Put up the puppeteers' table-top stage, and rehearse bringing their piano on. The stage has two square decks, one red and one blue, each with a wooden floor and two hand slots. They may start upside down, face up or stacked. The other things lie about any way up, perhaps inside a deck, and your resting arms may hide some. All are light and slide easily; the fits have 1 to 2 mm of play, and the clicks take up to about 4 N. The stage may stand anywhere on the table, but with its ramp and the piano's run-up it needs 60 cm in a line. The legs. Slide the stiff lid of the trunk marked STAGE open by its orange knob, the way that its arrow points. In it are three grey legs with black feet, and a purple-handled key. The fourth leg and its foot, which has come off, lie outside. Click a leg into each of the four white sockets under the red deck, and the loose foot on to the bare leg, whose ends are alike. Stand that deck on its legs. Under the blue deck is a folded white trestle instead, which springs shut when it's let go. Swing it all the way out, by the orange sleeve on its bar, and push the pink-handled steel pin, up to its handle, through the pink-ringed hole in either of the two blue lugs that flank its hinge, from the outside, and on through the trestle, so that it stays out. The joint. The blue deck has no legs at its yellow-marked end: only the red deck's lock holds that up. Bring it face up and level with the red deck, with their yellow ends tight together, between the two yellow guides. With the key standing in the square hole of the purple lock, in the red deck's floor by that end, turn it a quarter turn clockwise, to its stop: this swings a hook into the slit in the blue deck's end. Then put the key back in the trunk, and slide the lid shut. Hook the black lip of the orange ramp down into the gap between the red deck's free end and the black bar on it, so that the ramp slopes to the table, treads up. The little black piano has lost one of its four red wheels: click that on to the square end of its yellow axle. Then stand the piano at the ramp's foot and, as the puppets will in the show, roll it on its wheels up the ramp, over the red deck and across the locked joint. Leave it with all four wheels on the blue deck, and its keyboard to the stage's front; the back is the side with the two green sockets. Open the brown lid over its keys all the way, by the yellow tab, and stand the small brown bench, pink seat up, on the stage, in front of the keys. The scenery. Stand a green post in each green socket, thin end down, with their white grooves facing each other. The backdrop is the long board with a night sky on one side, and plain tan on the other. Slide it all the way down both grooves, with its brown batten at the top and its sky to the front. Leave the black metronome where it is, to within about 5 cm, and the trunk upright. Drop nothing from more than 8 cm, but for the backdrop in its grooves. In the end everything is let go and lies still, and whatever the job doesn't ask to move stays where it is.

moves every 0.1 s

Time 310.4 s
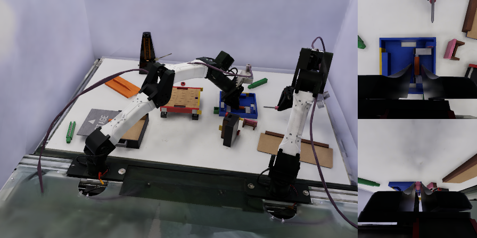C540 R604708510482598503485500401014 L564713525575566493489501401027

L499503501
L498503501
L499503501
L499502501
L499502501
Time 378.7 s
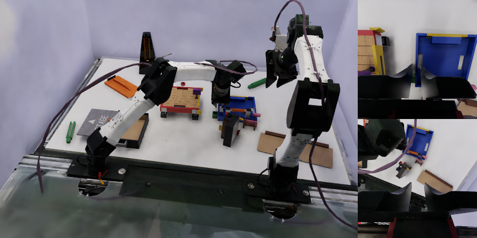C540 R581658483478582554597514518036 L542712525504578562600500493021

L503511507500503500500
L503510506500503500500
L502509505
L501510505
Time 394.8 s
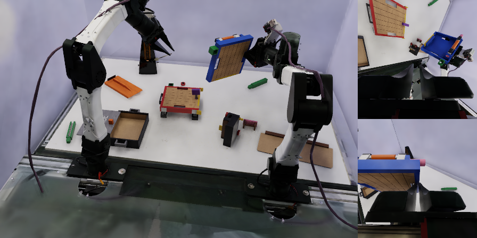C540 R563648520443504582582514556006 L491638505562573527573433515018

R496489495477503516495 L500505517506500503500
R496491494476503516495 L501508516504500503500
R495490493476503516495 L501507516504499503500
R494491492477504516495 L501507514503499502500
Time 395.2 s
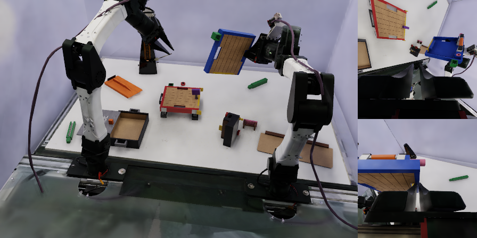C540 R563648520446514583581535547006 L491638506561573529573433513018

R493494492476504516495 L501506512
R491496491475504515495 L501505508
R490496492475504515495 L501504504
R489497492476505515495
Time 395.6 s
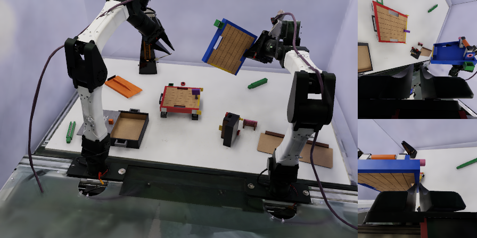C540 R562647517450527582578555530006 L491640510560574531574434512018

R490501493475505515495
R490504492474506515495 L500499498
R490503492474506515495 L500499498
R489503492475507514495 L500499498
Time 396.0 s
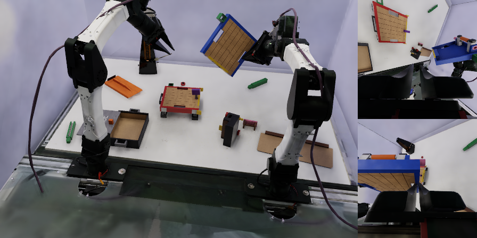C540 R561650514453542578571570505006 L491640510560574531574434512018

R488502491476508514495 L500499498
R488504491476508513495 L500499498
R488504491476509513495 L500499498
R489506492476509513495 L500499498
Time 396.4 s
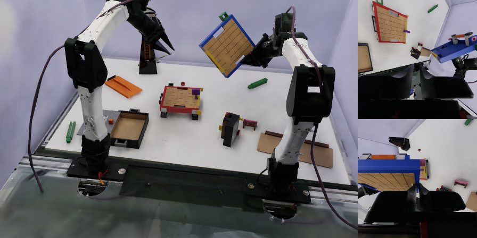C540 R559653511457556571562575479006 L491640510560574531574434512018

R489508492476510512495 L500499498
R489510492477510512495 L500499498
R489512492477511511495 L500499498
R489514492477511510495 L500499498
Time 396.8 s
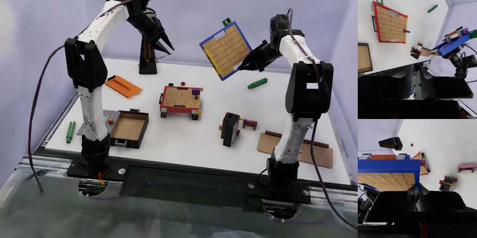C540 R558659508460568561551572453006 L491640510560574531574434512018

R489515493477512510495 L500499498
R489517494478512509495 L500499498
R489520494478513509495 L500499498
R490523495478513507495 L500499498
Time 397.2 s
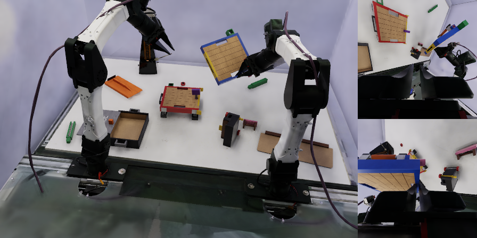C540 R557666506464578551540563433006 L491640510560574531574434512018

R490527495478514507495 L500499498
R490532495477514506495
R490535494477515505495
R491541493476515504495
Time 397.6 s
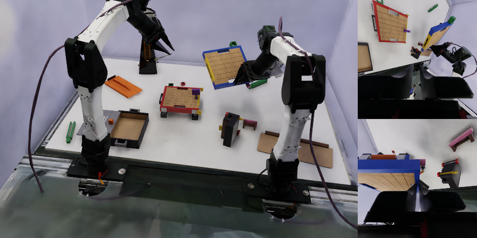C540 R555675506469587539524547415006 L491640510560574531574434513018

R491545492475516503495
R492548491474516502495
R492548491474516501495
R492546491475517500495
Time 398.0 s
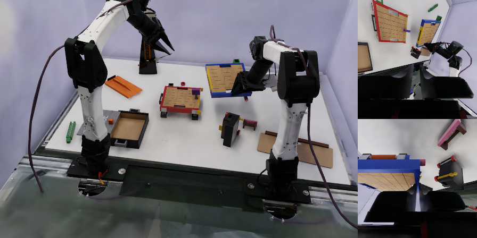C540 R554688505475594524508527404006 L491640510560574531574434513018

R493542490476516499495
R494530489481512500495
R494525489482511499495
R494521490483510498495
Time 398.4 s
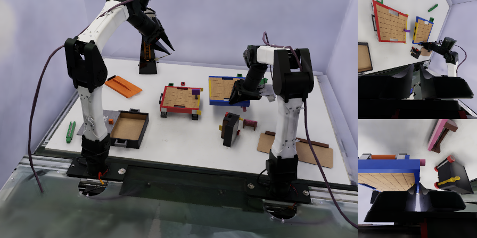C540 R553697505479597514495513401006 L491640510560574531574434513018

R493517491485508499495
R492514492488504500495
R492509494493502501495
R493506495495500501495
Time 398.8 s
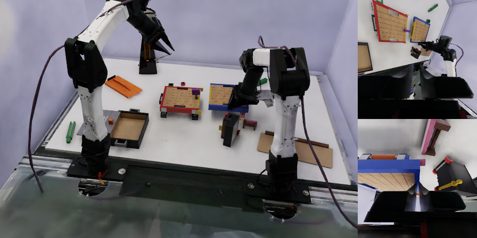C540 R552703504482598506487503401006 L491640510560574531574434513018

R492508495496498501495
R492510495496498501495
R492513495496497502495
R492514494496497502495
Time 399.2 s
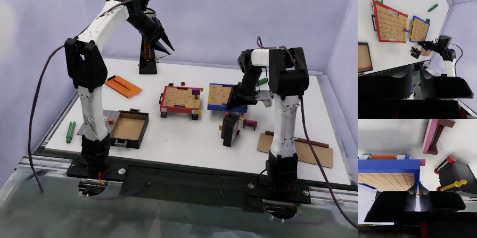C540 R551704505482598507486504401006 L491640510560574531574434513018

R493514492495497501495
R494511491495497501495
R494509491495497501495
R495507491495497502495
